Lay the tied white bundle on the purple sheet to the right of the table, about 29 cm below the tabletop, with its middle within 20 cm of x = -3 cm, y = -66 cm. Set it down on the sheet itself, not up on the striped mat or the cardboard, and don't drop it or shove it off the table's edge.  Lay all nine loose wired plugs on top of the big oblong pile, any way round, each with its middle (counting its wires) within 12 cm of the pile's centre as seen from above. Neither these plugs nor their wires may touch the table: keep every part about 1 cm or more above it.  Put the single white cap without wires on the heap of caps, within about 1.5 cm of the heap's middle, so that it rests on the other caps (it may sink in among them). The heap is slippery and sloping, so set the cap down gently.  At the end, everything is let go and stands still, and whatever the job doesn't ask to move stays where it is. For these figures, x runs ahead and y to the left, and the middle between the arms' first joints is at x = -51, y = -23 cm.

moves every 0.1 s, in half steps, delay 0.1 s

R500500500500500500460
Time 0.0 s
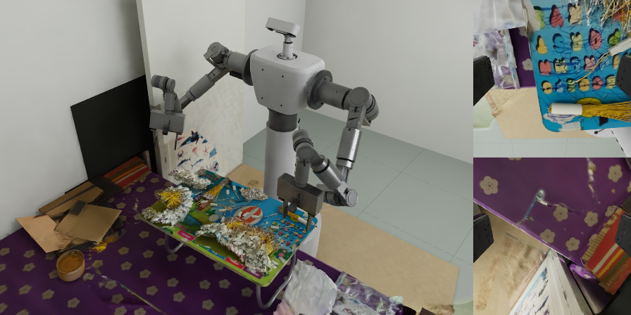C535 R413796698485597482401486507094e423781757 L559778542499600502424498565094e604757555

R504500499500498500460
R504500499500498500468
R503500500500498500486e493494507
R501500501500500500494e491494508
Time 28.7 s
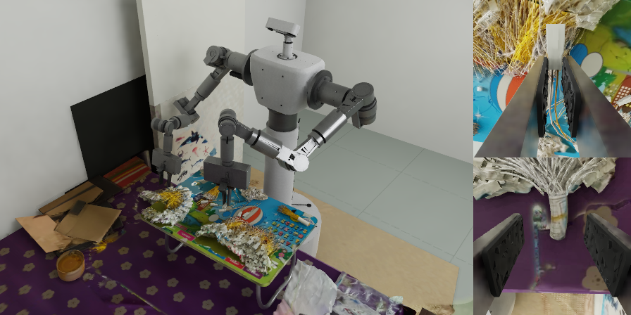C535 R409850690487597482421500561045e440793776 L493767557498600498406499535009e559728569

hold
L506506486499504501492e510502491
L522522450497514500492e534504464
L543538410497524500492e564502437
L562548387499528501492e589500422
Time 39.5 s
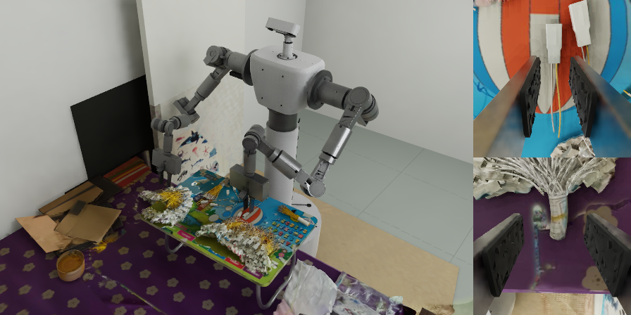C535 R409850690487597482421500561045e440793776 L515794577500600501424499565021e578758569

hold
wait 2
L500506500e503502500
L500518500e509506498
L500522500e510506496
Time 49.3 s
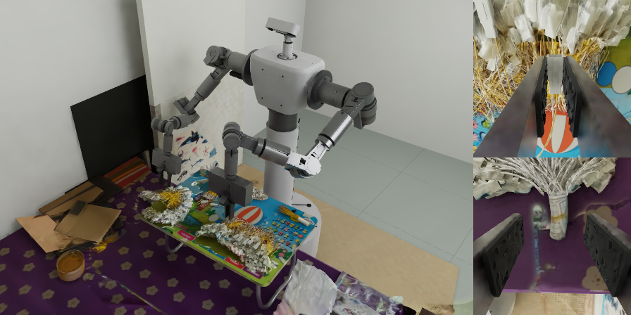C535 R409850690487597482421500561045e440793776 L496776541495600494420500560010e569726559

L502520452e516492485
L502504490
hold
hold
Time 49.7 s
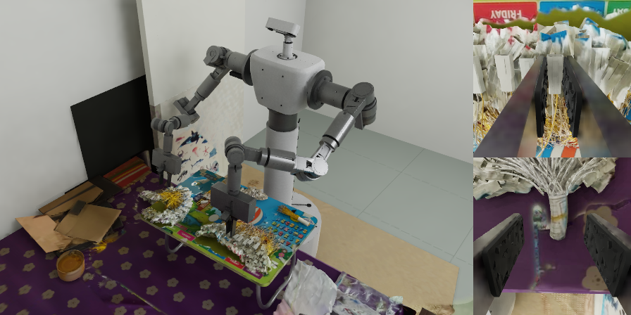C535 R409850690487597482421500561045e440793776 L497781530494599492419500559010e573724555

hold
L500500500500500500518
L500498500500500500518
L500498500500500500509
hold
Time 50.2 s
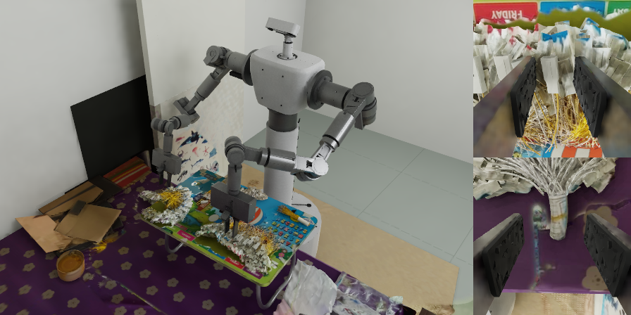C535 R409850690487597482421500561045e440793776 L498781530494599492420500559027e573724555

hold
hold
L480464534501518499500e480470507
L451398601503552494500e449416524
L450382615502558493500e443404530
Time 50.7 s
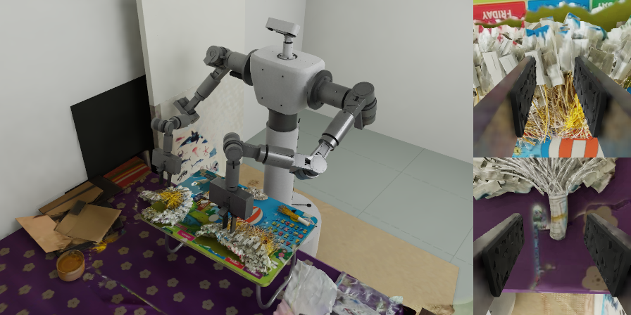C535 R409850690487597482421500561045e440793776 L494775536494600494427500568027e571721556

L476434560499528496500e471448518
L495484512
hold
hold
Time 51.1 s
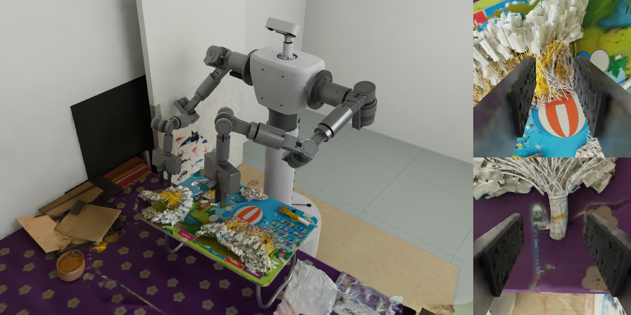C535 R409850690487597482421500561045e440793776 L488762549494600495442501582027e564710560

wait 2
L495514515500508500500e496510504
L480550558502532496500e481530520
L465590610502558493500e465552542
L458614651503574492500e456566559
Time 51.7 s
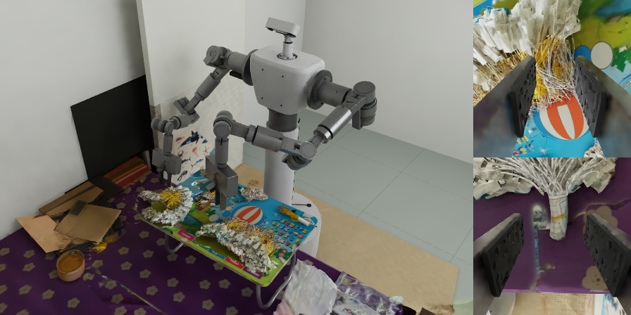C535 R409850690487597482421500561045e440793776 L487770555496600495455503589027e562714563

L465614667506576492500e456568564
L474592650506564495500e464558559
L486558598503542497500e478536539
L496522541501516499500e492514515
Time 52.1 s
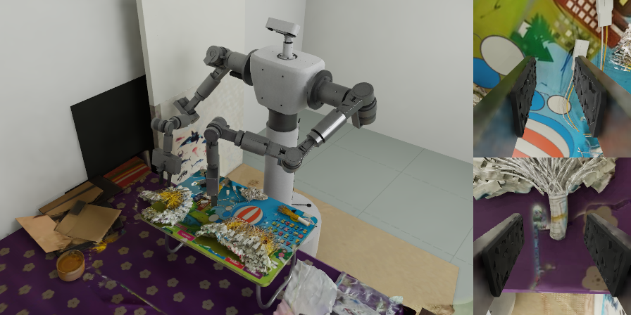C535 R409850690487597482421500561045e440793776 L480791586500600500503500600027e554726574

L500504508
L500500500
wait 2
L476492500500492503500e486500521
L439480507500472506500e457500566
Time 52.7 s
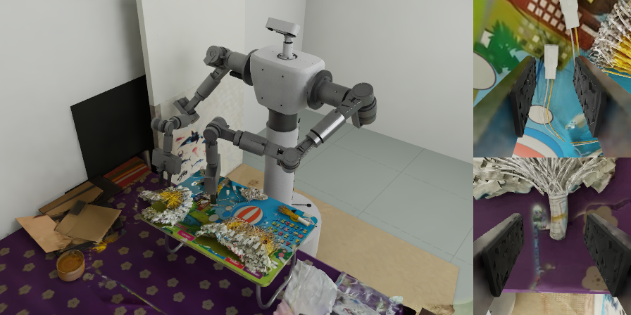C535 R409850690487597482421500561045e440793776 L479792589500600500507500600027e552728578

L431482525501458501500e438496602
L456494535502468496500e449494589
L483500523502488496500e477494543
L497500508
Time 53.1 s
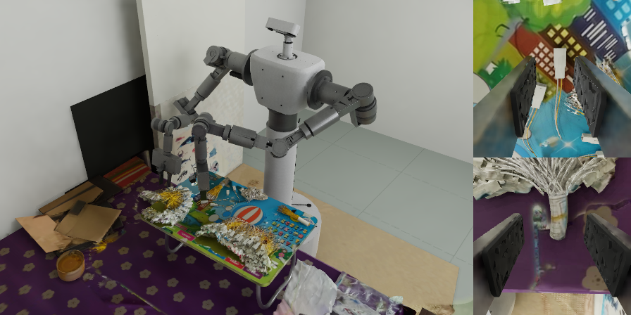C535 R409850690487597482421500561045e440793776 L468790593500600501485499599027e543726591

Le500508503
hold
hold
hold
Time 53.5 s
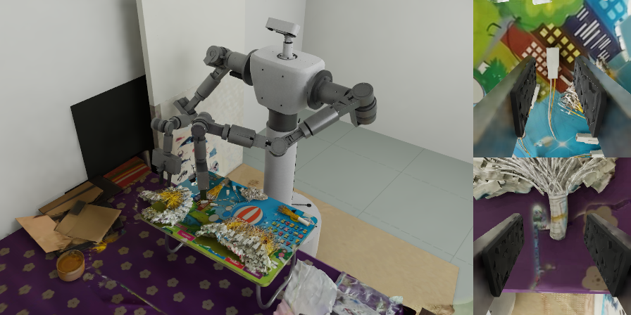C535 R409850690487597482421500561045e440793776 L468790594500600501485499599027e543727592

hold
L500516497e504512499
L503548494e509530498
L504554496e511534498
L504530496e506520497
L501506499
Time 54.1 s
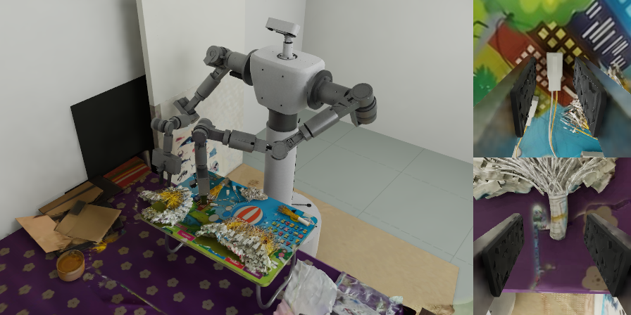C535 R409850690487597482421500561045e440793776 L469797594500600502484498599027e544730592

hold
hold
hold
L500500500500502500473
L500500500500502500473
